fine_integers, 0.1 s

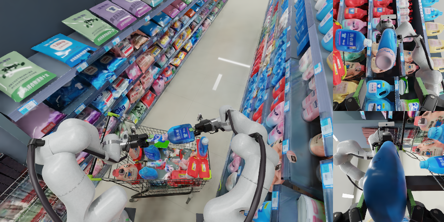R 552 -132 1139, -41 91 0, 2 1 -100, 68. L 477 112 1139, 27 -96 0, 0 0 100, 87. Camera -77 6 2151, 63 3 -78, 7 -100 2
55216,-13162,113865,-15431,-3475,3167,6760,47726,11205,113895,15610,2199,2133,8736

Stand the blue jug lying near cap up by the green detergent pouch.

54881,-13492,114533,-15434,-3289,3309,2637,47720,11193,113908,15612,2196,2127,8715
